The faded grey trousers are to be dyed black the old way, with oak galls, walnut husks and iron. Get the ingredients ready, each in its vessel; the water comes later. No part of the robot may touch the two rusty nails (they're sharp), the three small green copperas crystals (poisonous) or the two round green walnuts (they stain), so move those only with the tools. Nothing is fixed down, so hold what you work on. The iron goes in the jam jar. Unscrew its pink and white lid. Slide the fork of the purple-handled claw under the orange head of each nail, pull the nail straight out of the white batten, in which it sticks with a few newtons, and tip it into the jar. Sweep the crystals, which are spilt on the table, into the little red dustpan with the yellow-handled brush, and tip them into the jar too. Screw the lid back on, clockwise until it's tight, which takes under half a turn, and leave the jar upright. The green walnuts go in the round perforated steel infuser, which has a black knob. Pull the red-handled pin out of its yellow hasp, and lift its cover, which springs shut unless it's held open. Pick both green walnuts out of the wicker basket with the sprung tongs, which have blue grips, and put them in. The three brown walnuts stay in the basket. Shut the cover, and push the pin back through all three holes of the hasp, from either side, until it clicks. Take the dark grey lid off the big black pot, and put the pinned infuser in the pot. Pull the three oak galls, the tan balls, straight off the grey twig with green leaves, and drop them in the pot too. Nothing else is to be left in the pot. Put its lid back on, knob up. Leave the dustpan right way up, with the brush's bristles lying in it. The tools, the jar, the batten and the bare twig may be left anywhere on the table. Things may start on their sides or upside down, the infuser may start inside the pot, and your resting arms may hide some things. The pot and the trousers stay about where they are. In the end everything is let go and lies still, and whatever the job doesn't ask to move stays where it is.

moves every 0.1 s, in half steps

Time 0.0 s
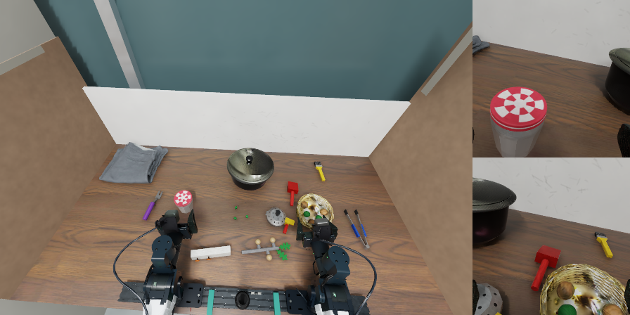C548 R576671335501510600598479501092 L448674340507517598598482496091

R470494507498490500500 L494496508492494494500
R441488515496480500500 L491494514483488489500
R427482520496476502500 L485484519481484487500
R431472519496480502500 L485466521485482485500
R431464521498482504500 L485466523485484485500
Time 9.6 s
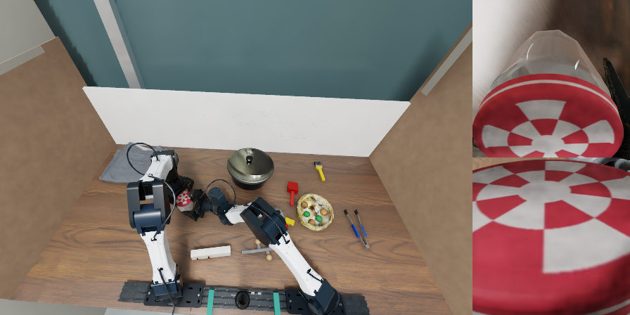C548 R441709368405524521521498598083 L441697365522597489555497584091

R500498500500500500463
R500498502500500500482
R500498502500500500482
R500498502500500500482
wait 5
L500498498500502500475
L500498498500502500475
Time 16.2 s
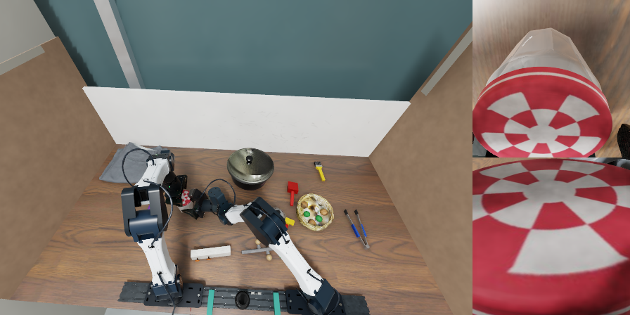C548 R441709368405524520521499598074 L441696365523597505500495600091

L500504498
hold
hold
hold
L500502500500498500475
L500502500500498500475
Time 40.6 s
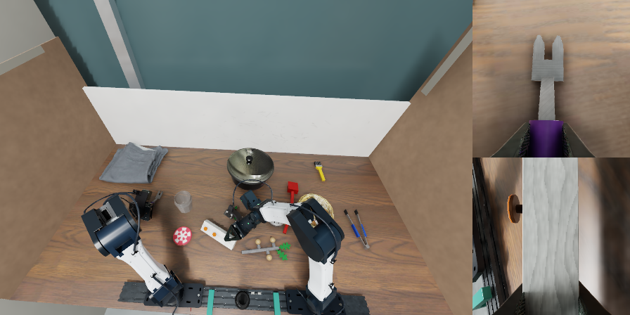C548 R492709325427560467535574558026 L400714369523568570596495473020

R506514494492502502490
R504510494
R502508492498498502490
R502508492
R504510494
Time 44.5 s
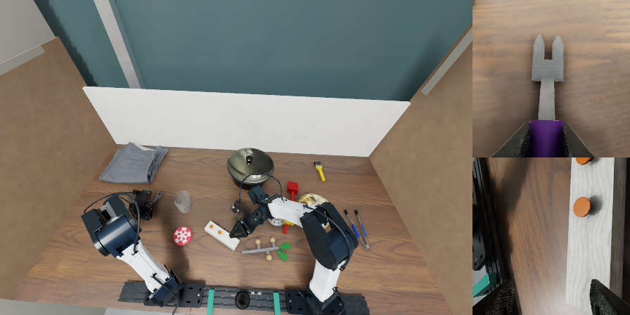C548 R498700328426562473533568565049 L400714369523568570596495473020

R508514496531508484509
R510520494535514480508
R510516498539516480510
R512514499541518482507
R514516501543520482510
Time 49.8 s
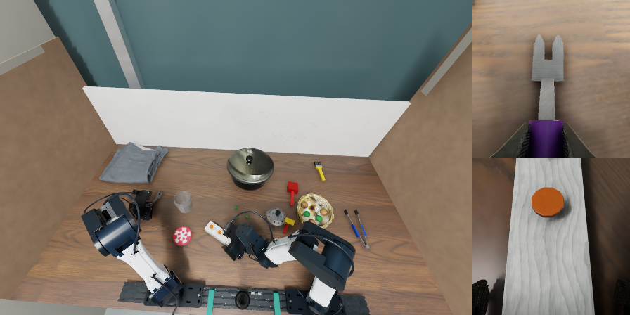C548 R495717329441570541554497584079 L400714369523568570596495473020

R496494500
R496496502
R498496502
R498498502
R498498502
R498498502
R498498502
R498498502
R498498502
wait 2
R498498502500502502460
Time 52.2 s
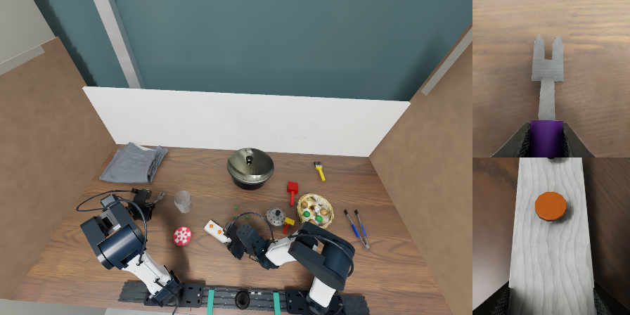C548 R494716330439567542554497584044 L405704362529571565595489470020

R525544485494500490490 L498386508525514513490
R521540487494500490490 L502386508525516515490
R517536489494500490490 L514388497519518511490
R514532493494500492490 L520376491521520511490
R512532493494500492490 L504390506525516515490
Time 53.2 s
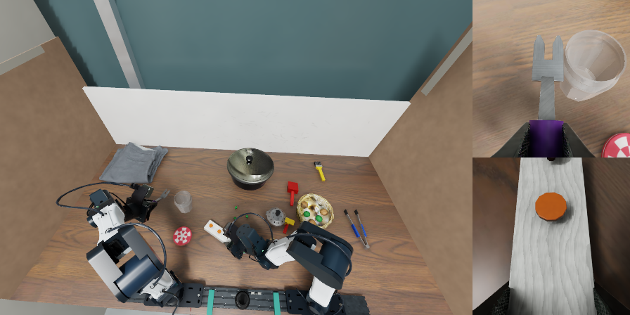C548 R493716330438566542554497584044 L417681352540569561588490453020

R514530491496500492490 L545448480518524507490
R514530491496500492490 L563456469516528505490
R514530491494500492490 L555462475518524505490
R514530491494500490490 L559476469518524505490
R514530491494500490490 L566486463516526503490
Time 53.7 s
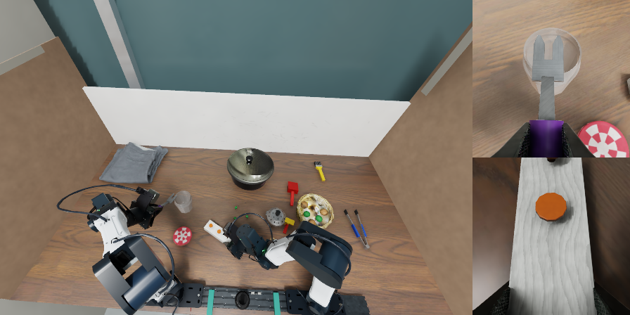C548 R493716330438566542554497584044 L427679345546569556582492443020

R514530491496500492490 L576492456514530501490
R514530491494500492490 L561488469516526503490
R516530491494500490490 L557498471518526503490
R515530489494500490490 L558508467518526503490
R513530489494500490490 L566518461516526501490
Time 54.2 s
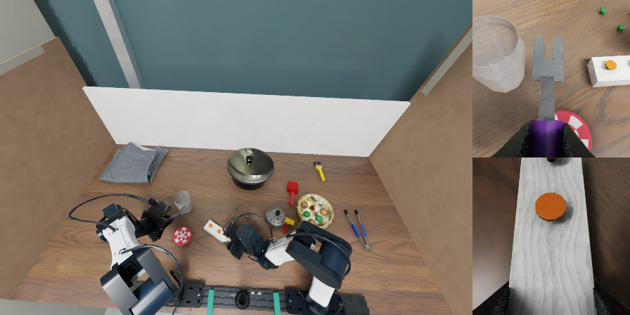C548 R493716330438566542554497584044 L439684335554569549573492432020

R516530491494500490490 L549506474516520501490
R516530491494500490490 L543514478514520503490
R514530491494500492490 L543526478514520503490
R513530489494500490490 L545536474514520503490
R515530489494500490490 L533526482514516503490
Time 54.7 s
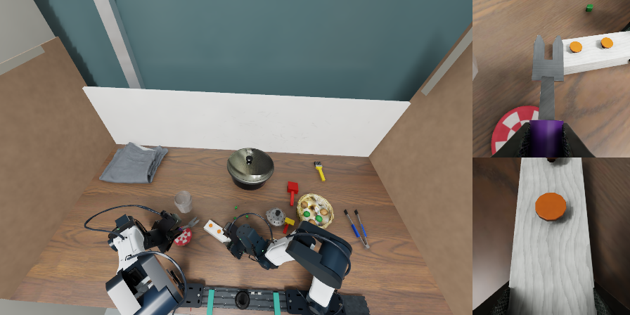C548 R493716330438566542554497584044 L447692328559568543566491425020

R516530491496500490490 L528520491512514503490
R516530491494500490490 L522516495512512501490
R516530491494500490490 L520514495510510501490
R514530491494500492490 L518512497510508501490
R513530489494500490490 L516508499508506500490
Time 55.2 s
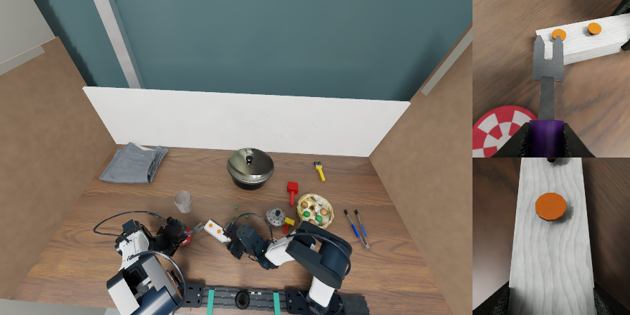C548 R493716330438566542554497584044 L451698325560568541561493421020

R515530489494500490490 L514506499508506500490
R516530491494500490490 L512504499508506500490
R516530491494500492490 L512504499506506500490
R513530489494500492490 L512506499506506500490
R513530489494500490490 L508502502506504500490
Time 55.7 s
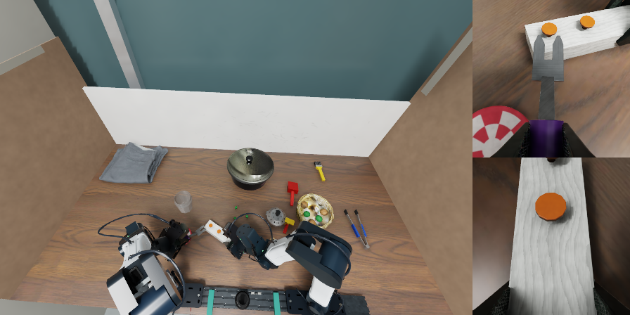C548 R493716330438566542554497584044 L453701324561568539559493420020

R516530491494500490490 L506498504506504500490
R516530491494500490490 L504494506508504500490
R516530491494500490490 L504494506508502500490
R513530489496500490490 L502494506508502500490
R514530491496500490490 L502492506508502500490
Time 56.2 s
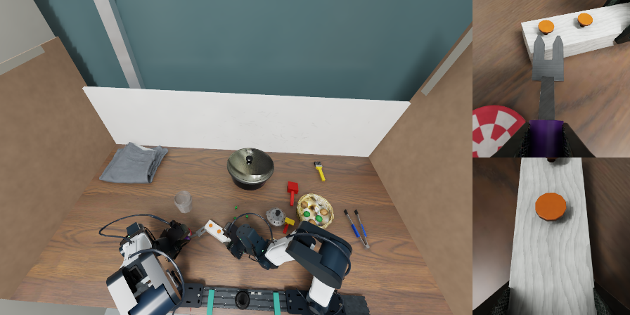C548 R493716330438566542554497584044 L454702324562568539559493419020

R516530491494500490490 L502490506508502500490
R516530491494500492490 L502492506506502500490
R516530491494500492490 L502492506
R515530489494500490490 L502494504
R515530489494500490490 L500494504
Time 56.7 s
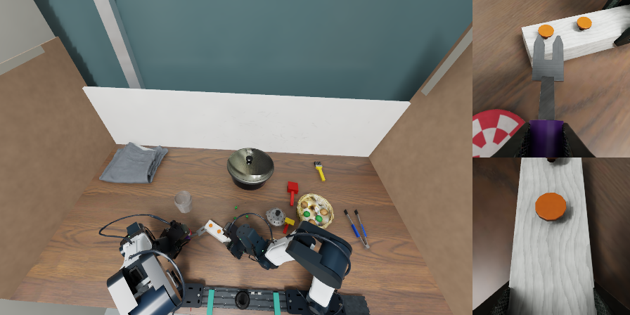C548 R493716330438566542554497584044 L454701324562568540558495419020

R513530489494500490490 L500496504
R516530491494500490490
R516530491494500492490
R516530491494500490490
R513530489494500490490
R513530489496500490490 L496524504494500502490
R516530491494500490490 L494548506488500505490
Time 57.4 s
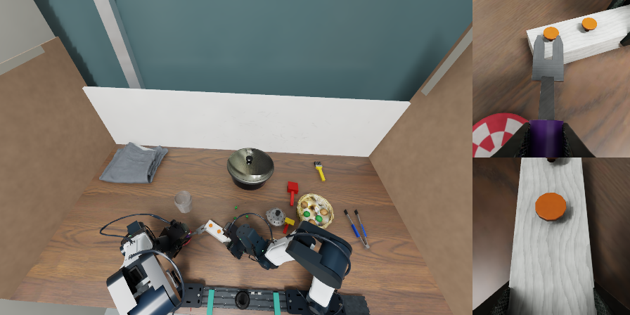C548 R493716330438566542554497584044 L453702326561568541557499418020

R516530491494500490490 L506546500484500499490
R516530491494500492490 L515538489484498493490
R513530489494500492490 L516524493488496495490
R515530489494500490490 L516516495490496497490
R515530489494500490490 L520514499488494499490
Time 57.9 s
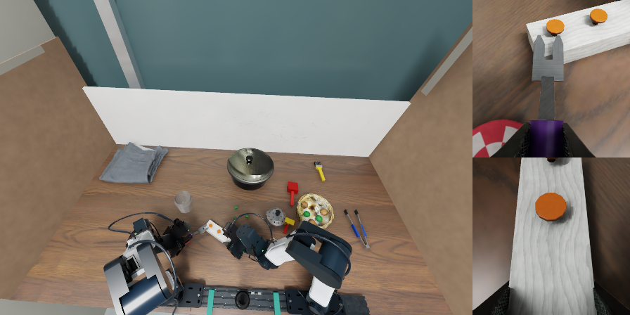C548 R493716330438566542554497584044 L455706328562568539556497417020

R516530491494500490490 L522514503488494501490
R516530491494500490490 L522514503488492501490
R513530487496496490490 L522512503488490499490
R511528485496494492490 L518508501488490497490
R513528485496496492490 L514510499488490497490
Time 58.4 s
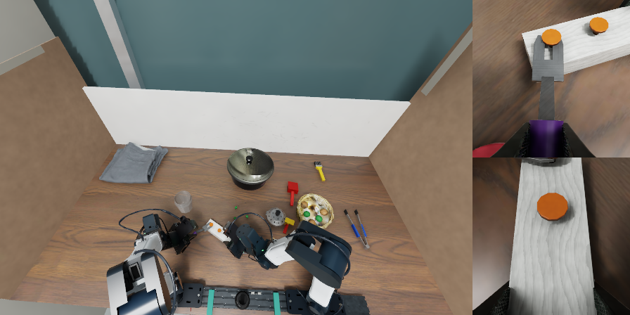C548 R493716331439566544556498583044 L459707331560570539556497417020

R513530485496496490490 L514510499490492497490
R513530485494496490490 L514510501492494498490
R513530487496496490490 L510510501492494498490
R513528487496496492490 L508506498496498498490
R513528487496496490490 L508504494498502498490
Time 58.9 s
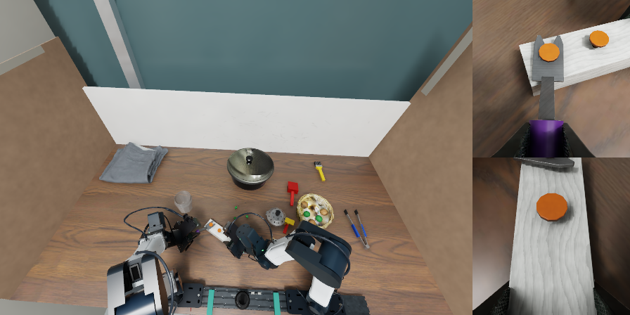C548 R493716331439566544556498583044 L462707333561569539557496418020

R513530487496496490490 L506504494
R513528487496496490490 L504504494
R513528487496496490490 L504504494
R513528487496496492490 L502504494
R513528487496496490490 L502504494
R513530487494496490490 L502504494
R513528487496496490490 L502504494
R513528485496496490490 L502504494
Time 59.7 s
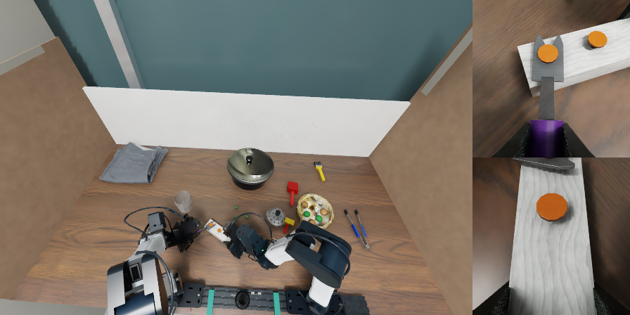C548 R493716331439566544556498583044 L462707332561569538556496417020

R513528485496496492490 L502504494
R515528487496496490490 L502504494
R515530487494496490490 L502504494
R513528487494496490490 L502504496
R513528485494496492490 L502504496
R513528485494496492490 L504504496
R513530485494496492490 L502502496
R513530485494496492490 L502502496
R513530485494496492490 L502502498
R513530485494496490490 L500486502508500492490
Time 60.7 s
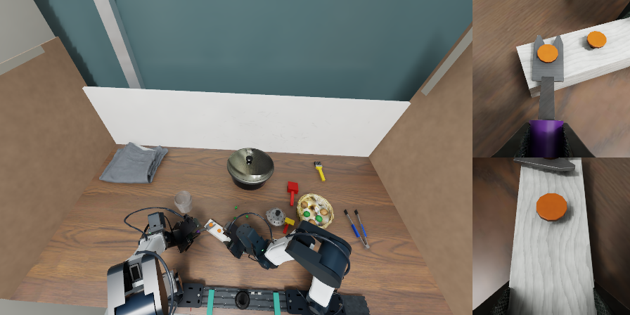C548 R493716331438566543555497583044 L462707332562569538556496417020

R513530485494496490490 L502470504513500483490
R513528485494498492490 L501460510515502485490
R515528487494500492490 L499448518517504489490
R517528489496500490490 L501440524521504489490
R520528491496504490490 L503432528525506489490
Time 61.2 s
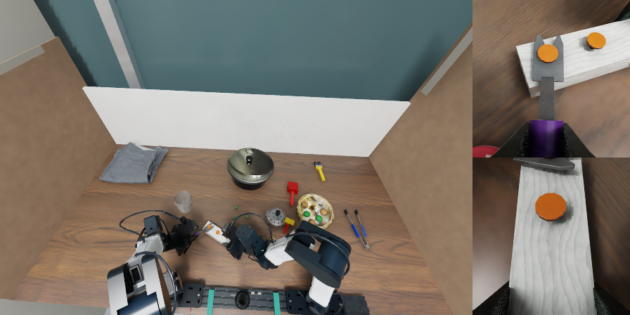C548 R492716329436566540552498585044 L461707330562568539559492419020

R522530495496504490490 L506416532529506485490
R522530497496506490490 L508402534533508480490
R526532499495508488490 L510412536531508482490
R530536498495508486490 L516426535531508482490
R532536498495510486490 L518436531527508483490
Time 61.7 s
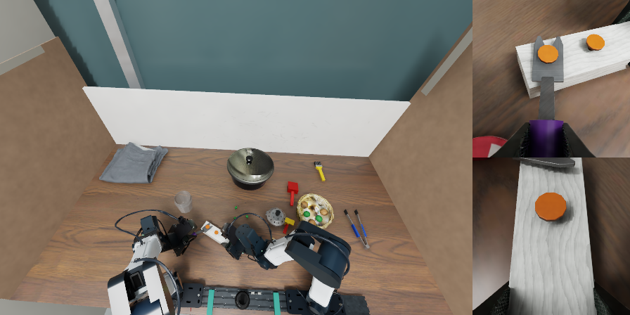C548 R490715329434564539550499586044 L459704329561569539560492420020

R532536498495510486490 L519442527523508483490
R532538498495508484490 L519444527523508483490
R534538498495510484490 L519444527523508483490
R532536498495510486490 L519444527523508483490
R532536498495510486490 L519444527523508483490
R534538498495510484490 L519444527523508483490
R534538498495510484490 L519444527523508483490
R532536498495508486490 L519444527523508483490
R532536498495508486490 L519448525521506483490
R532538494493508486490 L519452521517506481490
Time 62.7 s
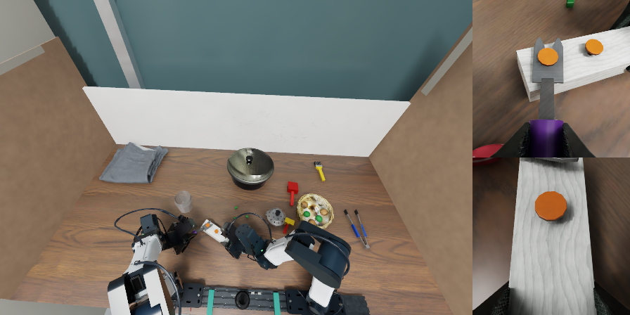C548 R491715330435564541552498585044 L461700331565564542557496418020

R532540492491506486490 L519462513513504481490
R528532493493504488490
R528532491493504488490 L490528491488494509490
R526532491493504488490 L486534491487494513490
R528532491493504488490 L486536491487494513490
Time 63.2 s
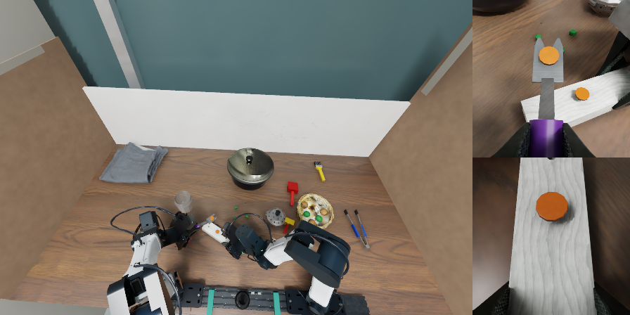C548 R491716330436565541552498585044 L464693333572553544554497416020

R526532491493504488490 L486534491487494513490
R526532491493504488490 L488532491489494513490
R528532491493504488490 L490524493491496510490
R528532491493504488490 L492518496494496508490
R526532491493504488490 L494508498
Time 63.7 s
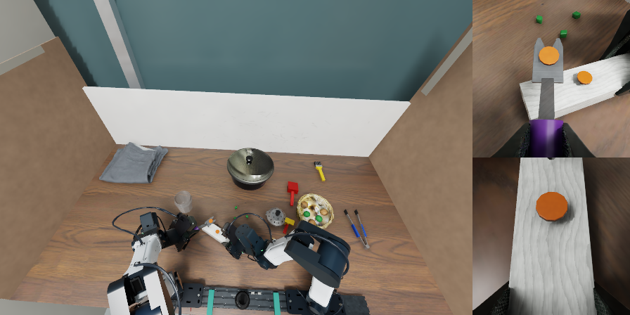C548 R491716330436565541552498585044 L463697332568559543556496417020

R526532491493504488490 L498504498
R526532493493504488490
R524528493494504490490
R524530493494504490490 L500496502
R524530493494504490490
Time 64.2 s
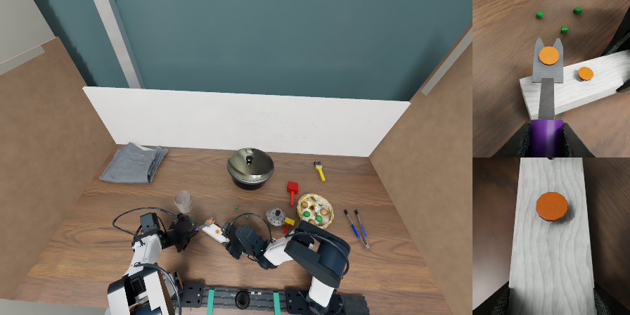C548 R491716330436565541552498585044 L462697332568560543556496417020

R524530493494504490490
R524528493494504490490
R524530493494504490490 L498472502
R524528493494504490490 L496446502
R524530493494504490490 L481414515504496500490
R524530493494504490490 L460392534512490503490
R524530493494504490490 L444392541512486503490
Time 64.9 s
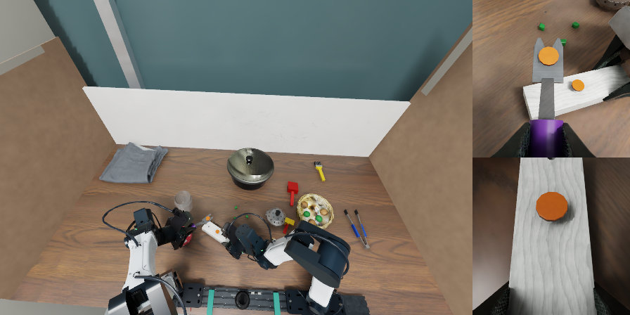C548 R491716330436565541552498585044 L460686331567561543560491421020

R524530493494504490490 L436398541512484501490
R524530493494504490490 L426426542510480501490
R524528493494504490490 L420452544510476501490
R524530493494504490490 L430472538506478500490
R524528493494504490490 L432486535504478498490
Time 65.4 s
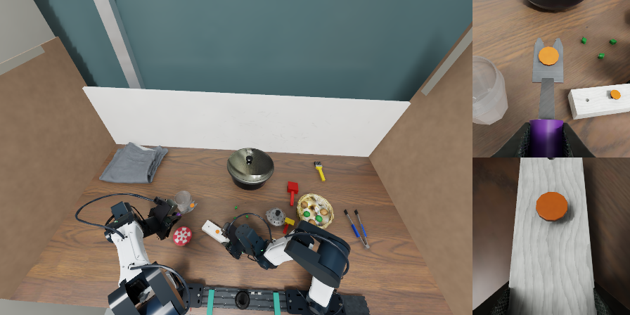C548 R491716330436565541552498585044 L445677338558560555572493431020

R524528493494504490490 L430492536504476498490
R524528493494504490490 L432496533504476496490
R524530493494504490490 L451494524502484496490
R524528493494504490490 L459496522502488498490
R524528493494504490490 L463496520506490500490
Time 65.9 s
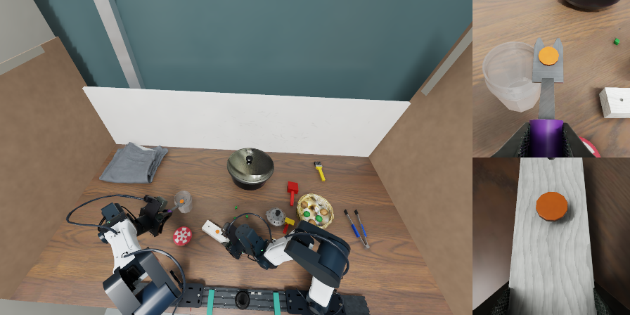C548 R491716330436565541552498585044 L435679342551560562580493441020

R524528493494504490490 L463498520506490502490
R524528493494504490490 L471500515504492500490
R524528493494504490490 L477502511502494498490
R524528493494504490490 L478504509502494498490
R524528493494504490490 L478504509502494498490
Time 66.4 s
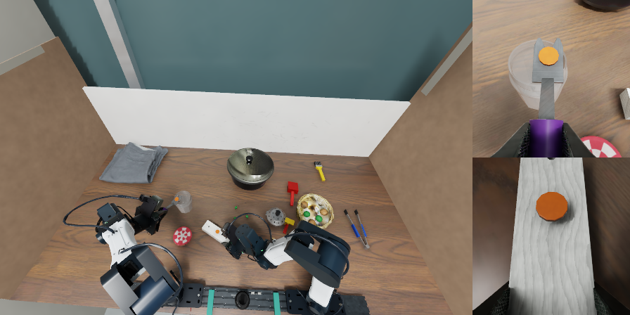C548 R491716330436565541552498585044 L430680344547559566583496444020

R524528493494504490490 L480506509502494498490
R524528493494504490490 L484508507500494496490
R524528493494504490490 L490506502500496496490
R524528493494504490490 L496506500
R524530493494504490490 L496506500
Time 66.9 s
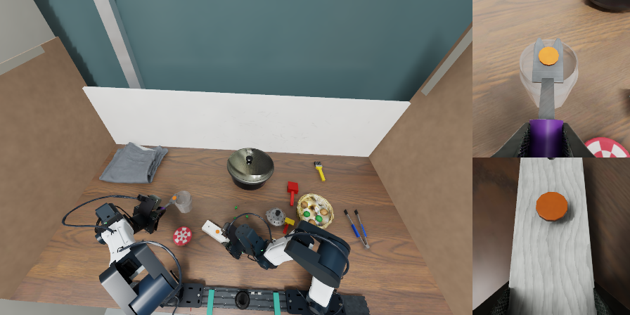C548 R491716330436565541552498585044 L428680345545558567584497446020

R524530493494504490490 L498504500
R524528493494504490490 L498504498
R524530493494504490490
R524528493494504490490
R524528493494504490490
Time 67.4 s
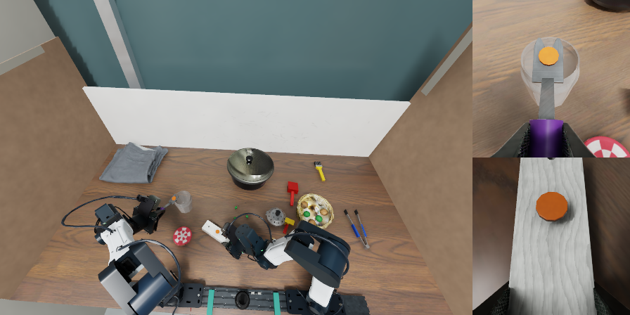C548 R491716330436565541552498585044 L427681345545558567585496447020

R524528493494504490490
R524528493494504490490
R524528493494504490490
R524528493494504490490
R524528493496504490490
R524528493496504490490 L507496522490500508490
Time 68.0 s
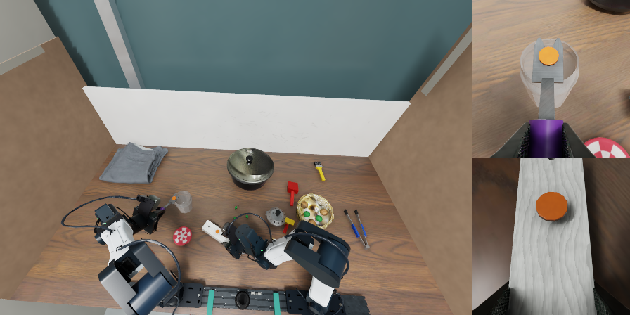C548 R491716330436565541552498585044 L428681345546558567584495447020

R524530493494504490490 L516492543481498517490
R526530493494504490490 L514488541471498525490
R526530493494504490490 L500480532465492530490
R526530493494504490490 L487480523464490534490
R526530493494504490490 L483482521464490538490
